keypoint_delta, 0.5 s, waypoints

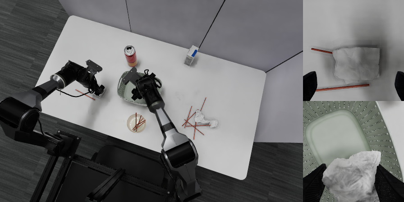R -49 821 252, -14 95 28, 64 -13 76, 58. L -300 874 273, 0 100 3, 81 2 -58, 99. Camera 945, 0 98 22, 100 0 0

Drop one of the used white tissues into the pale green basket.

R492513500521493534470505472 L496502505502498486493503489
